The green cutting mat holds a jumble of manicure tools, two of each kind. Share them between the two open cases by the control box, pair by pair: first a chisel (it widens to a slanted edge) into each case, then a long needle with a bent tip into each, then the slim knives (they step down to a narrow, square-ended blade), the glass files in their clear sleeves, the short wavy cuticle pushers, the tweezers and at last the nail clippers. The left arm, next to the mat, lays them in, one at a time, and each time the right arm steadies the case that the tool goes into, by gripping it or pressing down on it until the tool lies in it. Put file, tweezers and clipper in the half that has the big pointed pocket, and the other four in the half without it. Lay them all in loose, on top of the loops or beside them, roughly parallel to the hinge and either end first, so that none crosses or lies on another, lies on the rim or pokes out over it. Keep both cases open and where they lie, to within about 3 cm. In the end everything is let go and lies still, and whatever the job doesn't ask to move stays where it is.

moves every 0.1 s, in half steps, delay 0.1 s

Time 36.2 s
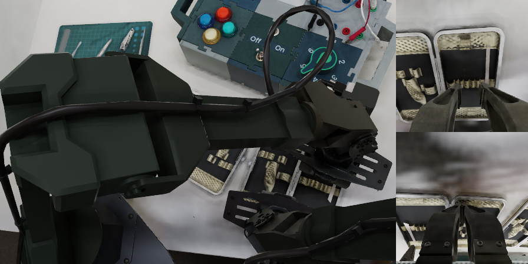C571 R503678267501596529596508472000 L522671279495600491589500453019

R506502498 L432484544504502496500
R504502498 L432486542504504496500
R504502498 L430490544502504496500
R504502498 L428492544502504498500
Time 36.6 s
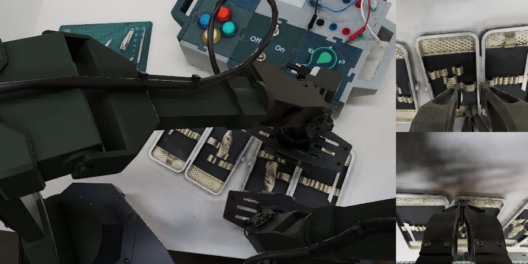C571 R503678267501596529596508472000 L510669285496600492587500450019

R506502498 L428492544502502498500
R506502498 L428494542502502498500
R504502498 L426494542502504498500
R504502498 L426496542504504498500
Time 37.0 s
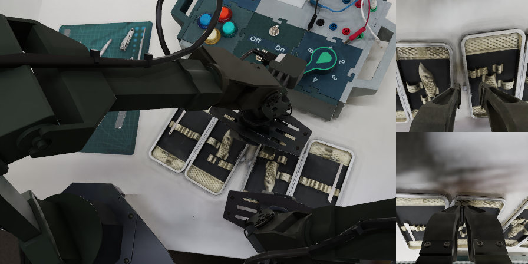C571 R503678267501596529596508472000 L497669292496600493585500447019

R506502498 L426494542504504496500
R506502498 L426496542
R506504498 L426496540502502498500
R504502498 L426496540502502498500
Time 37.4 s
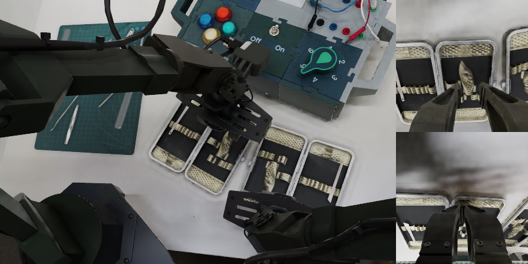C571 R503678267501596529596508472000 L484668299497600494583499444019

R506502498 L426498540502504500500
R506502498 L426498540
R506504498 L426498540502502498500
R504502498 L424498540502504498500
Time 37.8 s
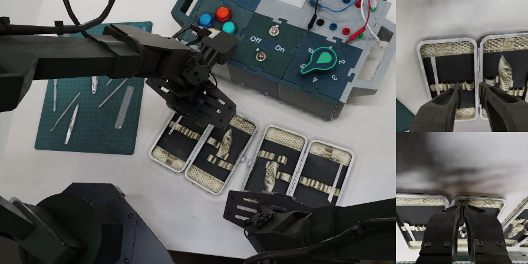C571 R503678267501596529596508472000 L471668306497600495580499441019

R504502498 L424498540
R504502498 L424498538502502498500
R506502498 L424498538
R506502498 L424498540504502500500
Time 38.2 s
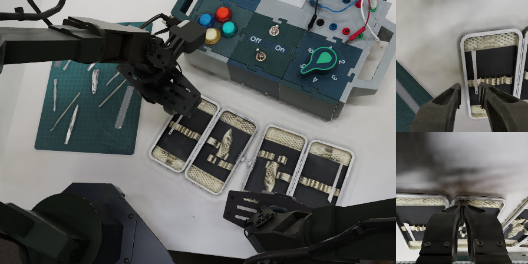C571 R503678267501596529596508472000 L457668313498600496578499437019

R504502498 L424498540502502500500
R506504498 L426498540502502500500
R504502498 L430498542502502498500
R504502498 L436500540502502498500
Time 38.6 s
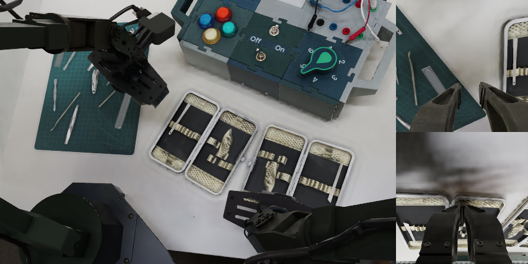C571 R503678267501596529596508472000 L444668319498600497576499434019

R504502498 L442502537502502498500
R506502498 L446504535
R506502498 L465506522
R504502498 L469508520502500500500
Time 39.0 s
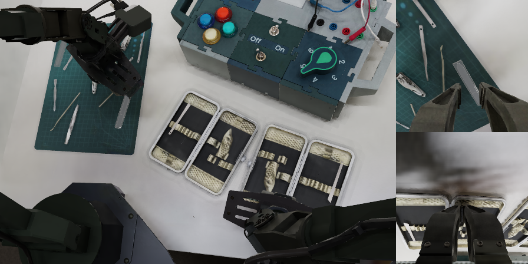C571 R503678267501596529596508472000 L434668324499600498574499432019

R504502498 L471508522
R504502498 L475506521502500500500
R506502498 L477508521502500500500
R504502498 L479508519502502498500
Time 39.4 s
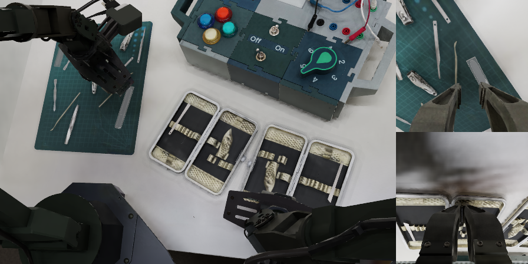C571 R503678267501596529596508472000 L430669326499600498572500431019

R506502498 L479508517
R506502498 L485506515502500500500
R504502498 L487508513
R504502498 L487510513
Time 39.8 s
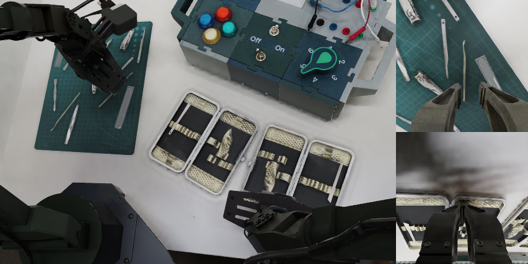C571 R503678267501596529596508472000 L428670327499600499571500429019

R504502498 L487510513502500500500
R504502498 L489510513
R504502498 L493512510
R506502498 L493508510
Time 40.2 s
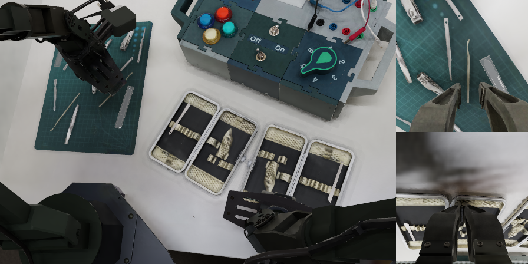C571 R503678267501596529596508472000 L427672328499600499570500429019

R506502498 L495504510
R504502498 L495502510
R504502498 L496502508
R504502498 L496502508
R504502498 L496502508
R506502498 L496500506
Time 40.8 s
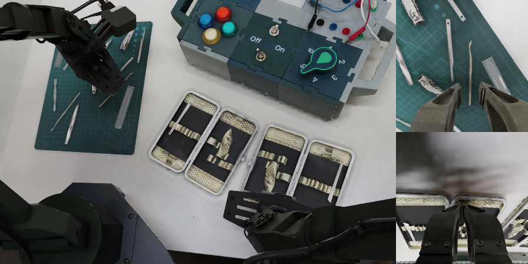C571 R503678267501596529596508472000 L426673328499600499570500429019

R504502498 L498500504
R506502498
R506502498
R504502498
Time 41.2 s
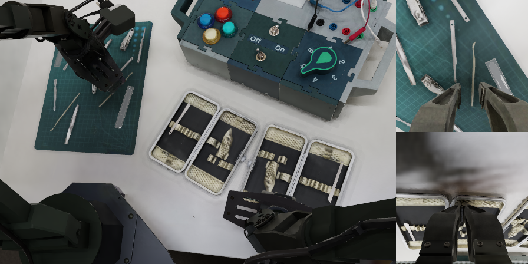C571 R503678267501596529596508472000 L426673329499600500570500429019

R504502498
R504502498 L500506498
R506502498 L500512498
R506502498 L502514496
R504502498 L502514496
R506504498 L502516492
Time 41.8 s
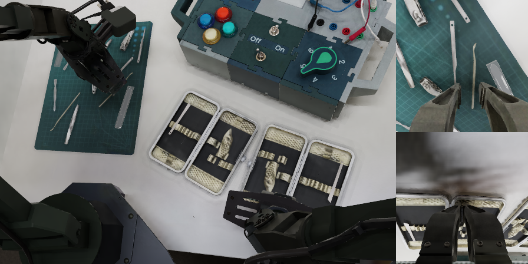C571 R503678267501596529596508472000 L426675329499600500570501429019

R504502498 L501514490
R504502498 L501516486
R504502498 L503516482
R506502498 L503516482
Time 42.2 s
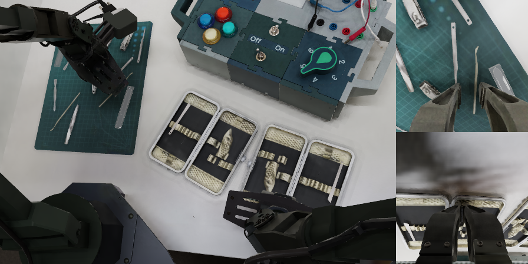C571 R503678267501596529596508472000 L426676330499600501570501429019

R506502498 L503516482
R506504498 L503518480
R504502498 L503516482
R504502498 L503516478
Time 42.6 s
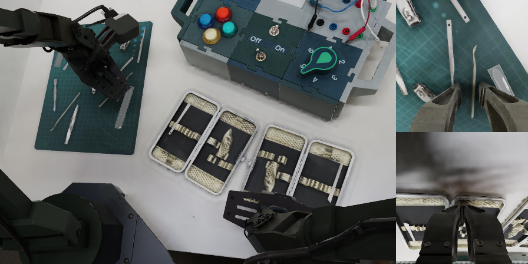C571 R503678267501596529596508472000 L426679329499600501571501429019

R504502498 L500500500500500500500
R506502498 L500500500
R504502498 L500500494
R506502498 L500500496
R504502498 L500502494498500500480
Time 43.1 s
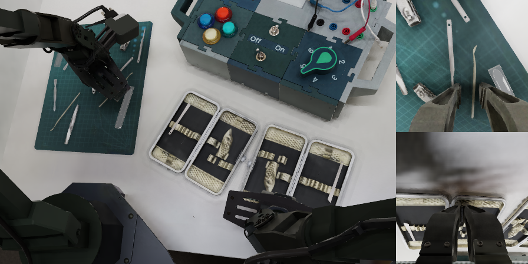C571 R503678267501596529596508472000 L426679329499600501571502429020

R504502498 L500500496498500500480
R504502498 L500500496500500500492
R506502498
R506502498 L500500496
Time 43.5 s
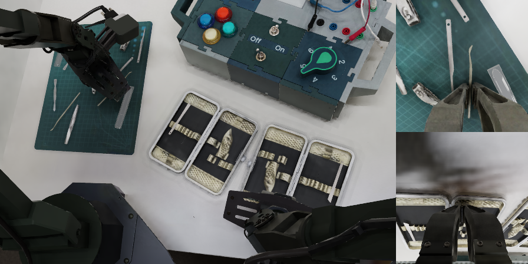C571 R503678267501596529596508472000 L426679329499600501571501429003

R506502498 L500500496
R504502498 L500480496
R504502498 L500460496
R504502498 L500442498
R506502498 L500434502
R506502498 L502456500
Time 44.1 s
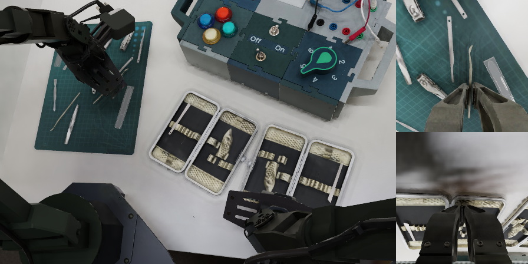C571 R503678267501596529596508472000 L426671328499600501571501430003

R504502498 L500476502
R504502498 L500490502
R504502498 L500492502
R504502498 L500492504
